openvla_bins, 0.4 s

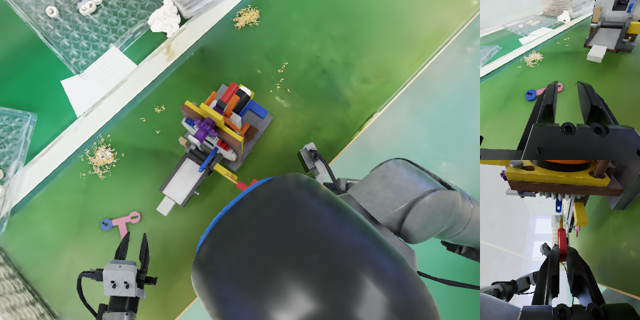R 39 56 665, -100 -7 5, 4 16 99, 8. L -193 146 688, 3 -85 53, 99 9 9, 25. Camera 765, 0 -19 -98

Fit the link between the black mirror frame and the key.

127 127 128 129 127 128 0 115 139 135 119 125 94 83
